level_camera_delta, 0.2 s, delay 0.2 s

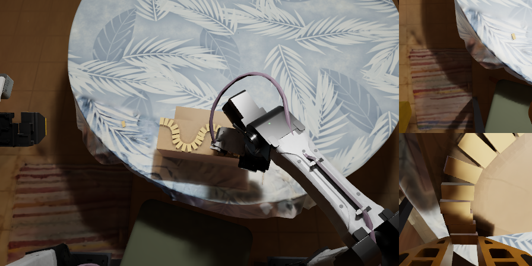R 132 752 238, 7 99 14, 28 -16 95, 18. L -384 602 255, 0 90 45, 100 2 -2, 94. Camera 910, 0 93 37, 100 0 0

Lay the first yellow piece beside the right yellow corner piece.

R500501499499500501515 L500500500
